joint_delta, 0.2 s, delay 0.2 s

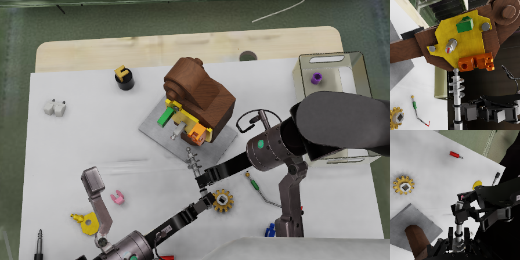R joints 73 42 -100 -111 -38 -31 32, 271 35 211, -11 58 -81, -32 75 58, 17. L joints 18 61 51 -120 -102 -8 -13, 238 41 191, 56 -78 -27, 0 -33 95, 13. Camera 112 64 964, 32 -1 -95, -3 -100 0

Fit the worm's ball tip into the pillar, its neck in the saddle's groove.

R535576497419579590634501 L500500500500500500500487
